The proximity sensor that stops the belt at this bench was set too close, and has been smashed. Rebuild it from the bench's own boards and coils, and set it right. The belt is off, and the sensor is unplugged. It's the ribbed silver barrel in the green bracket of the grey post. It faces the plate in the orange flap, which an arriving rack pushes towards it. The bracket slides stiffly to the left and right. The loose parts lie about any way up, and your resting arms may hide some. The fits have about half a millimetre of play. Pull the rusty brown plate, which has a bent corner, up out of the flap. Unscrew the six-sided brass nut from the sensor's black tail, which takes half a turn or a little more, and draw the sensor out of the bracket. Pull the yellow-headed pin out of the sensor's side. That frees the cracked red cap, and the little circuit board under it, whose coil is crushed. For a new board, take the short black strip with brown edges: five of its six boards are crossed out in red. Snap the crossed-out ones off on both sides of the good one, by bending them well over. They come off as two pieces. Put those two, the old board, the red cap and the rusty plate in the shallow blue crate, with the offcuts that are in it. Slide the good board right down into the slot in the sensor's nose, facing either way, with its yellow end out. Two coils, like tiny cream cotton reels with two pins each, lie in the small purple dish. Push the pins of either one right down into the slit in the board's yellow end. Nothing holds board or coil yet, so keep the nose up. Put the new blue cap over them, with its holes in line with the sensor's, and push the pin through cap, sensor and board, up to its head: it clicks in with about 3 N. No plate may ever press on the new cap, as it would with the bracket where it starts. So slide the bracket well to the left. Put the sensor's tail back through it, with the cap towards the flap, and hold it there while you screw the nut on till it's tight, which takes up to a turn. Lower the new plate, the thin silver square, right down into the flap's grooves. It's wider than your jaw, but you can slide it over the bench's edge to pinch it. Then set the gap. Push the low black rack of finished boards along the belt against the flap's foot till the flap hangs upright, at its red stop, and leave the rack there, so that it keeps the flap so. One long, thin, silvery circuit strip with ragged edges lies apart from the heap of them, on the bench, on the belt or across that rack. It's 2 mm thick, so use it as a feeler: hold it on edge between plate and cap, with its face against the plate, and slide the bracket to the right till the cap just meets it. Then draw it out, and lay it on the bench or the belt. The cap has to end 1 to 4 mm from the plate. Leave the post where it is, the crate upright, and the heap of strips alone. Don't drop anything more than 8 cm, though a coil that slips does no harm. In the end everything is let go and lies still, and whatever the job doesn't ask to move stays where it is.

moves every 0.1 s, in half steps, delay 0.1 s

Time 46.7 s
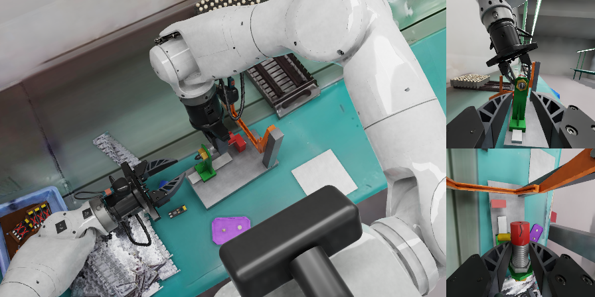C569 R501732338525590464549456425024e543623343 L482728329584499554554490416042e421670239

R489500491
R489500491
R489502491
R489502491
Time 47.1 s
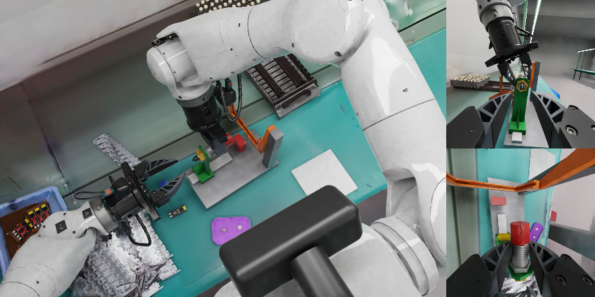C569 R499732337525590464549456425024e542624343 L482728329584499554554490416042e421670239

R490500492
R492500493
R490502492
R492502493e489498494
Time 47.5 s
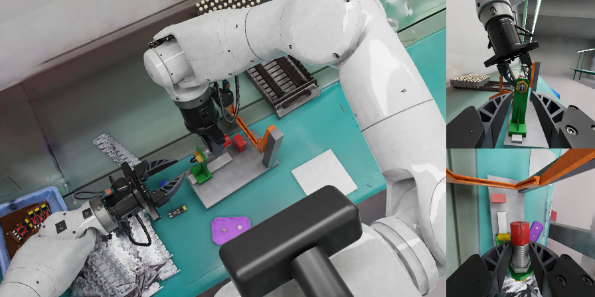C569 R498732337525590464549456425024e542624342 L482728329584499554554490416042e421670239

R496500495e491496495
hold
hold
hold
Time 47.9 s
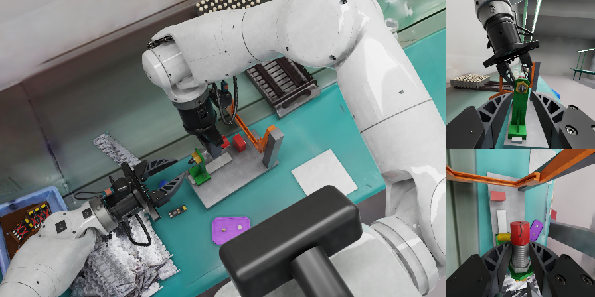C569 R498732336525590463549456425024e541623342 L482728329584499554554490416042e421670240

L509500505511500509500
L518502510522500514500
L527504513525500516500
L529506514525500516500
L532502513515502510500e515524497
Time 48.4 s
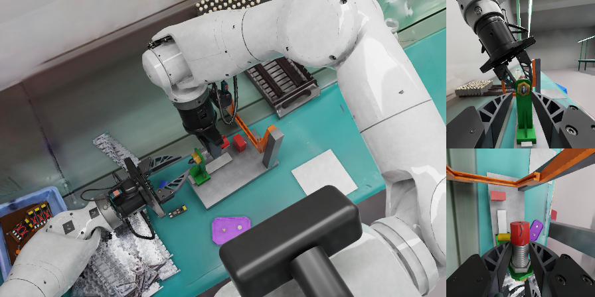C569 R498732336525590463549456425024e541623342 L485728332583500555555511417042e422672240

L533502514505502503500e519526494
L525498512
L518502508
L509502505500500500494
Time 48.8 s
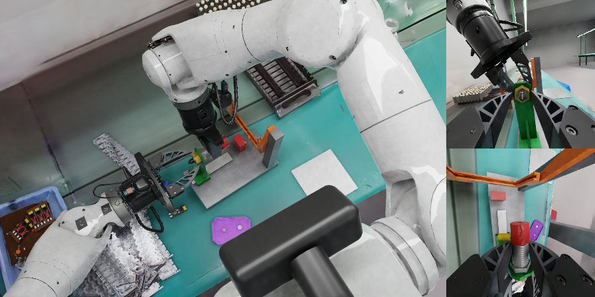C569 R498732336525590463549456425024e541623342 L490728334584499555554514417042e424675240

L505502503500500500494
L502502501500500500489
L502500501500500500489
L503500499500502500489
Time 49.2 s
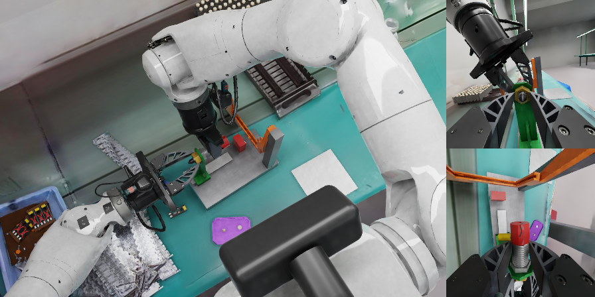C569 R498732336525590463549456425024e541623342 L490728335583499555555514417029e425675241

L503500499500502500489
L502500501500500500489
L503500504500500500489
L502500501500500500494
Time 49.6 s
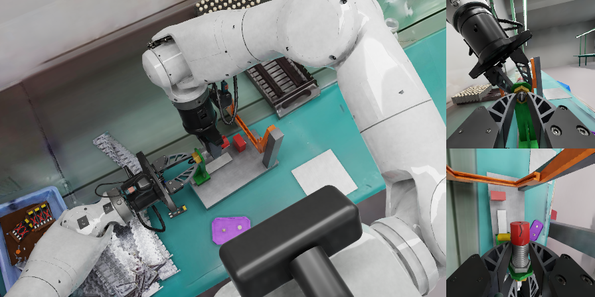C569 R498732336525590463549456425024e541623342 L491728334584499555554514417025e425675241

L502500501500500500494
L502500501500500500494
L502500501500500500504
L501500503
L502500501
L502500501
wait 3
L502500501488500493500
L502500501476500485500
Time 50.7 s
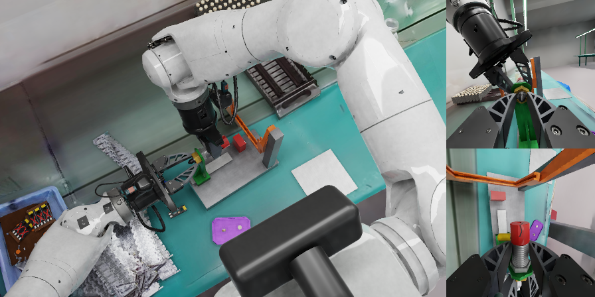C569 R498732336525590463549456425024e541623342 L491728334584499555554510417025e425675241

L499500502462500474500
L499500502451500468500
L499500502456500471500
L497500501464500478500e506510489
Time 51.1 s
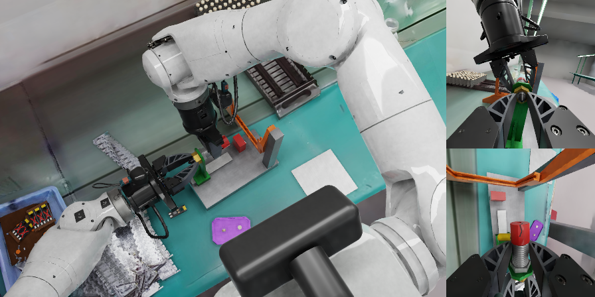C569 R498732336525590463549456425024e541623342 L491728334584499555553478418025e425675241

L497500501476500485500e506510489
L497500501485498490500
L499500502492500493500
hold
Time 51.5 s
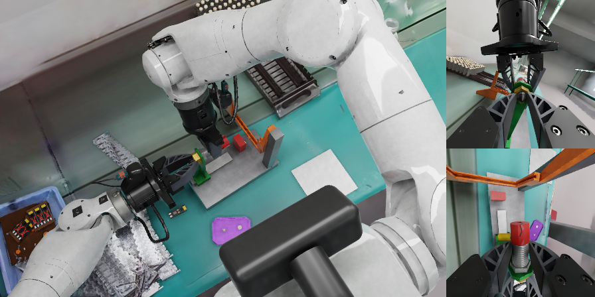C569 R498732336525590463549456425024e541623342 L491728334584499554550459423025e425676240

hold
hold
hold
R497502501511500509490
R497502501525500516490
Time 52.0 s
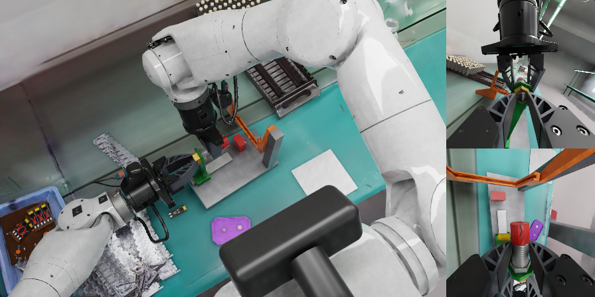C569 R498732336524590465550457424024e541623342 L491728334584499554549459423025e425676240

R500500500500500500490
R500500500500500500490
R498502504507502504490
R499500502505500503490
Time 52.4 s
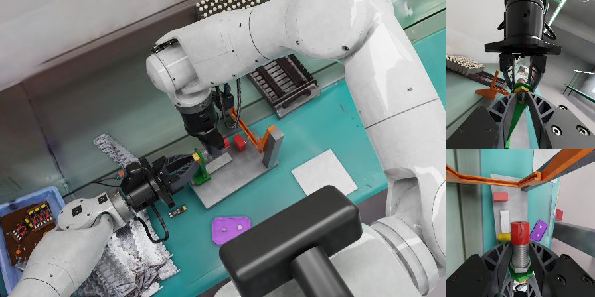C569 R497732337520594471551465421024e543620342 L491728334584499554549459423025e425676240

hold
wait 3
L497500501495498497500
L497500501489498494500
L496500498481500489500
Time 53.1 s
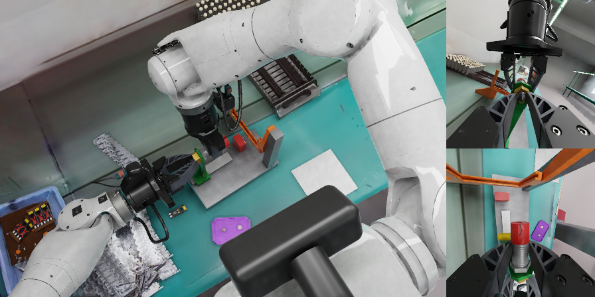C569 R497732337520594471551465421024e544620343 L491728334584499555548455425025e425676240

L496500498475500484500
L496500500478500486500
L496500500483500489500
L496500500488500493500
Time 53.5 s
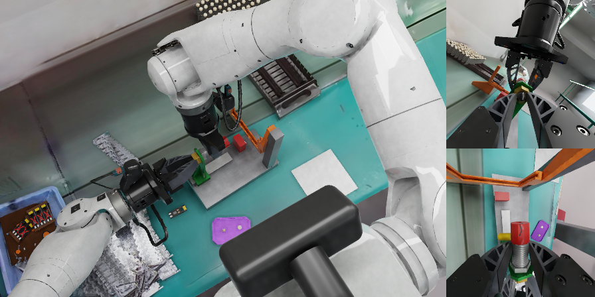C569 R497732336520594471551465421024e544620343 L490728334584499554543439433025e425676239

L496500500493500496500
L496500500
hold
hold
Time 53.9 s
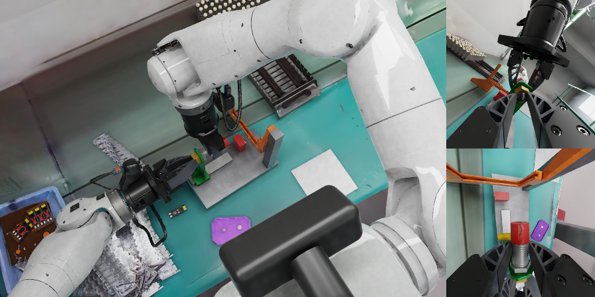C569 R497732336520594471551465421024e544619343 L490728334584499554541436435025e425676239

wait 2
R500500500504500502490
R500500500507500504490
R501500503511500509490
R501500503513500509490
R501500503518500512490
